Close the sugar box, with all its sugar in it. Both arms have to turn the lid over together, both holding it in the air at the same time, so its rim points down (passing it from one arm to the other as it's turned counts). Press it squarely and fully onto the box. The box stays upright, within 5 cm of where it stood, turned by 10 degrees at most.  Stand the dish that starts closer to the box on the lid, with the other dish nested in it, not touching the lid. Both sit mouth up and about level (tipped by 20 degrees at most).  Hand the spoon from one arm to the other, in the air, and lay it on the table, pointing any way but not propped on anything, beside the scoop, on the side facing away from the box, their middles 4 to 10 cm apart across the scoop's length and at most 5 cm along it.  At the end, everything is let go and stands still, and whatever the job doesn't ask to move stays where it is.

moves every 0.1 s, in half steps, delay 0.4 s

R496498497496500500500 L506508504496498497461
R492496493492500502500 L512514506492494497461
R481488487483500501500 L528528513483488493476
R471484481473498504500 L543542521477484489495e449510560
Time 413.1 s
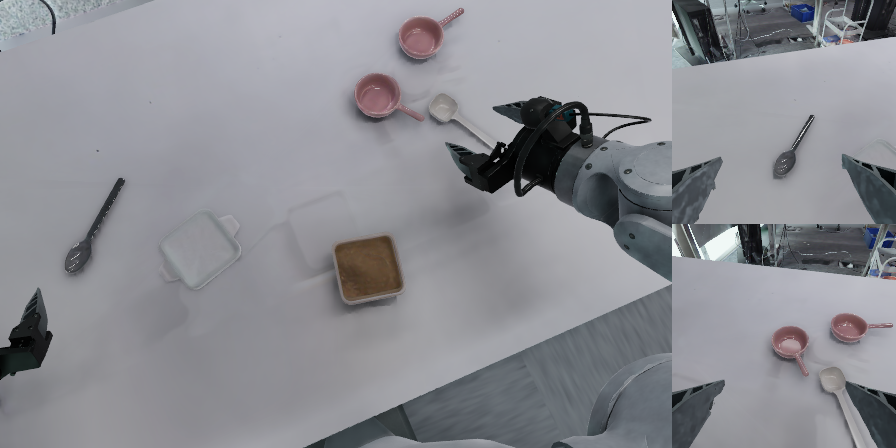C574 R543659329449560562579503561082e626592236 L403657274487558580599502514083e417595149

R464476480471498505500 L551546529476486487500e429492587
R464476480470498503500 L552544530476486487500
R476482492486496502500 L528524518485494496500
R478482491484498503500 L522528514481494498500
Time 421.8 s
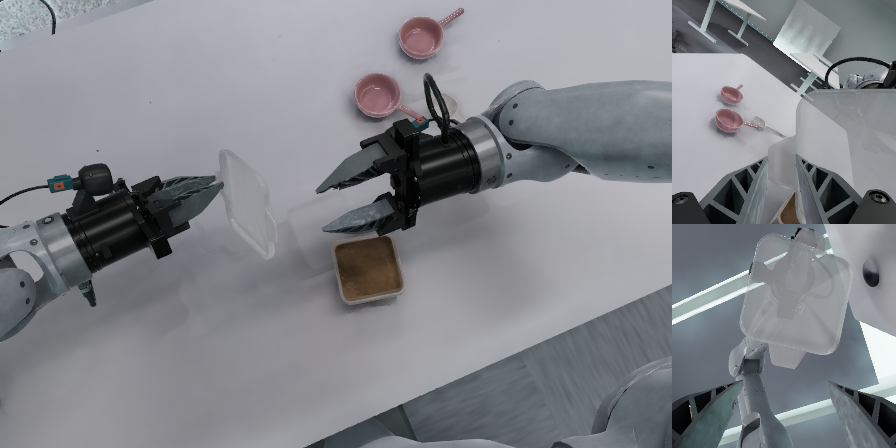C574 R495630290408490461507591459056e606585288 L467646305583524551555447435019e398572222

R491500491493498503500 L507496501504508498490
R493498495494500505500 L504494503505506497490
R495498494494500505500 L504494503507506497490
R494500492493500503500 L505494502505506497490e510494522
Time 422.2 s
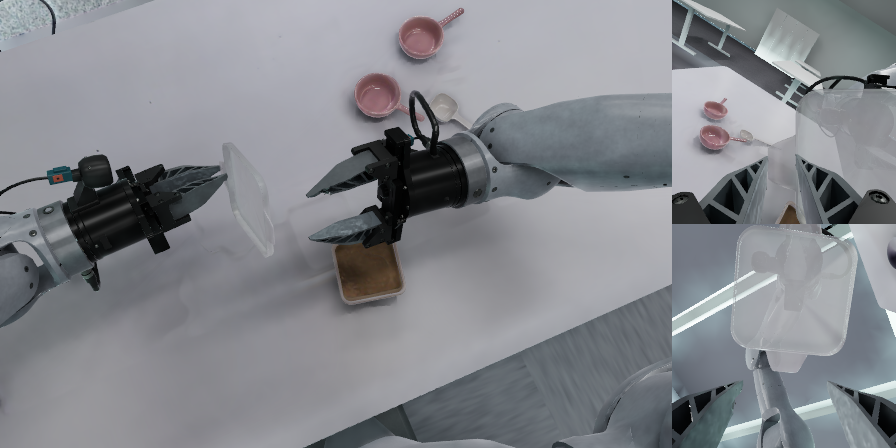C574 R493630288410480462501587451056e602587291 L469643306586518548550450429019e399573226

R496500495495500503500 L504496503e513488523
Re487494511
Re489492510
hold
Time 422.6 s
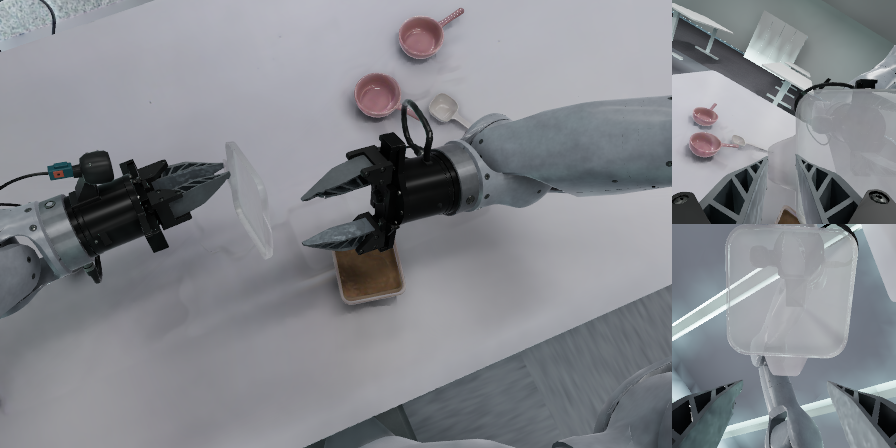C574 R491629287410475463498585448056e599588293 L470641307588514545546452425019e400572229

hold
hold
hold
hold
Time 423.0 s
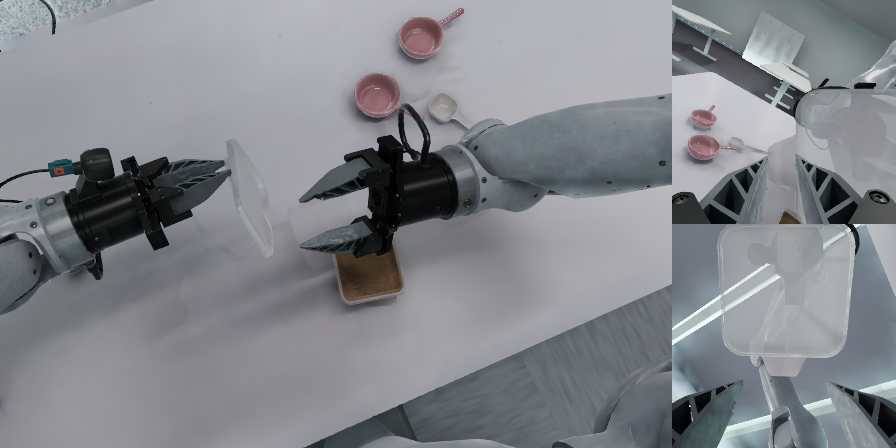C574 R491629287411474463498584446056e598587294 L470641307588514544545452425019e401571231

R486496493
R475492490
R473488486
R479490488
R482492491498498501500
R485492492e478490515
R488494493e480488514
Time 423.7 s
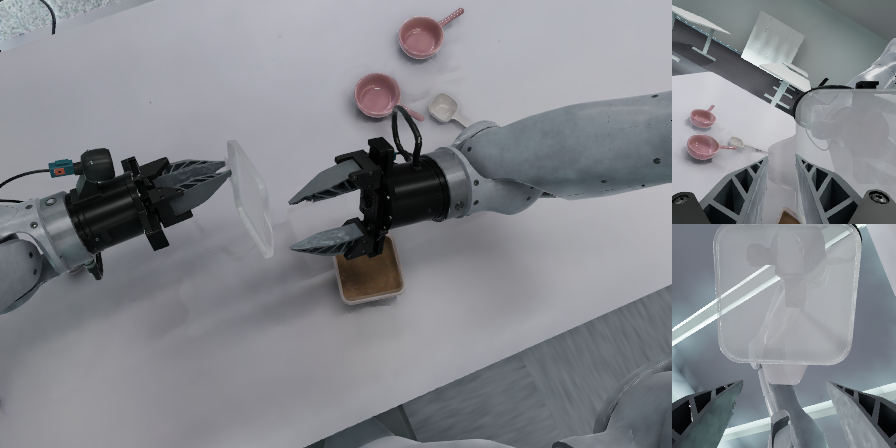C574 R487628286410475464498584446056e596587296 L470641307589514544545452425019e401571231

R489494492
R490494494
R490494494
R490496494
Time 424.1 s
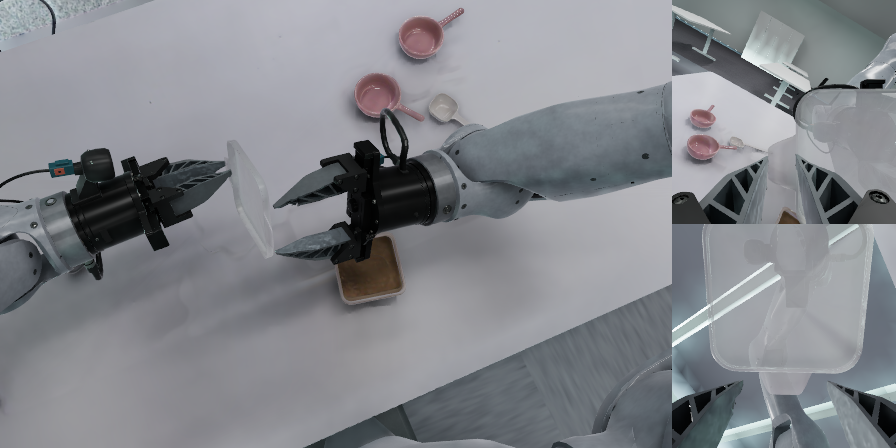C574 R485627284411474463498584446056e594586297 L470641307589514544545452425019e401571231

R494498496501498502460
R496498497501498502460
R500498500500500500460
R500498500498500501473
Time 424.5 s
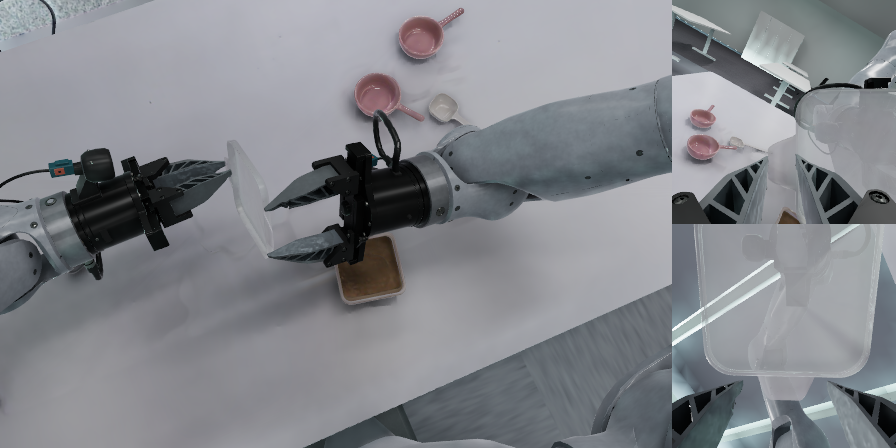C574 R483626283411474464498584446056e592585298 L470641307589514544545452425019e401571231

R500498500498500501473
R499498498500500500473
hold
hold
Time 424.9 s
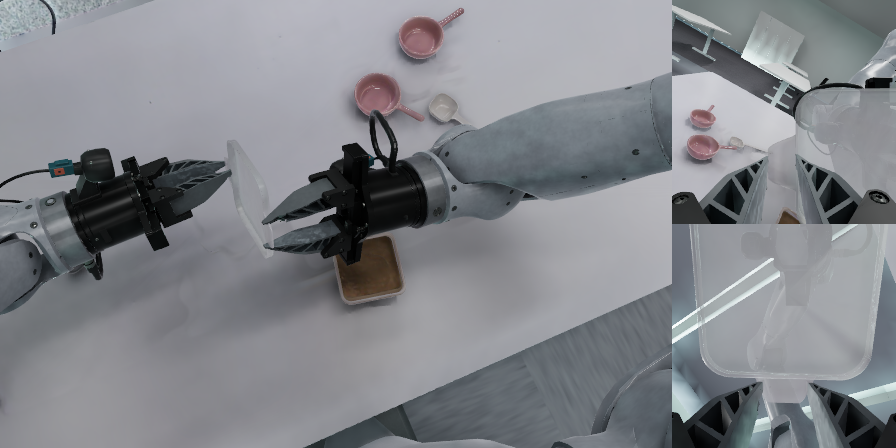C574 R483626283411474463498584446028e592585299 L470641307589514544545452425019e401571231

hold
hold
L500500500502500499520
L500502500502500499520
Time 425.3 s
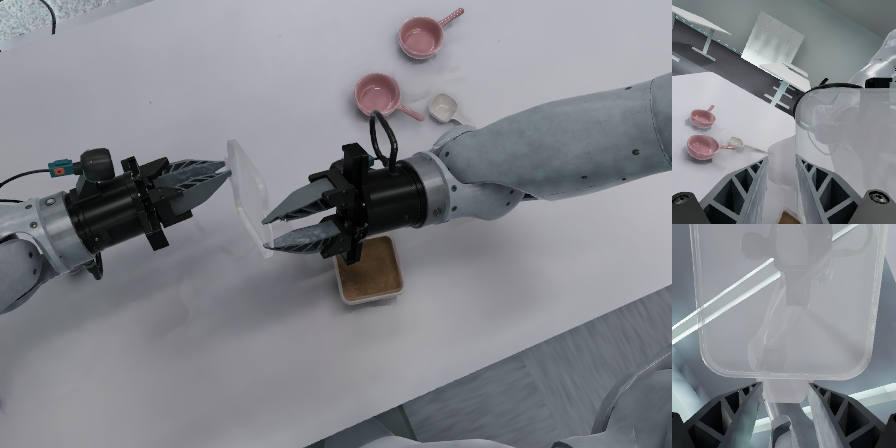C574 R482626283411474463498584446028e592585299 L470641307589514544545452425019e401571231

L500502500500500500515
hold
hold
hold
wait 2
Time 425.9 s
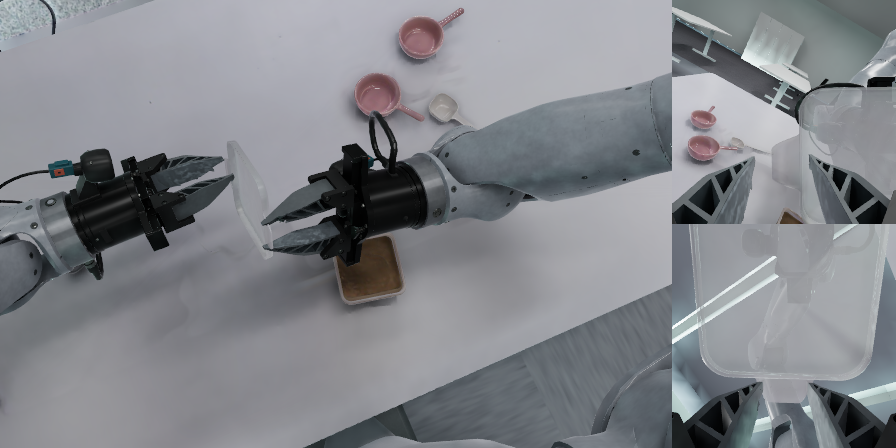C574 R482626283411474463498584446028e592585299 L470641307589514544545453425037e401571231

hold
R508504503 L482498491
R514508507501500497490 L462496481
R519520507506500488490 L440506480496496506500
R520530499512498479490 L429516485495494513500
R515520499510498484490 L445512491496494511500
R515518499510498484490 L451526499493492514500
R516532497515498475490e509464491 L446544503491492522500e506480504
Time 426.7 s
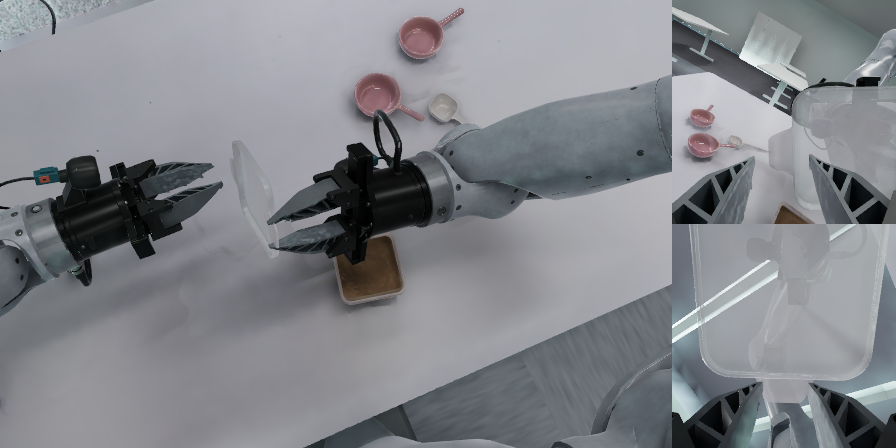C574 R485628283410478461502585448028e593584298 L464641303588516544546452425037e400570228

R513522498513498481490e505466496 L454538506492492520500e506482508
R512520497514496482490 L459538506492492521500
R515532495516496477490 L450546506490490525500
R513524498513498481490 L458538505492492520500
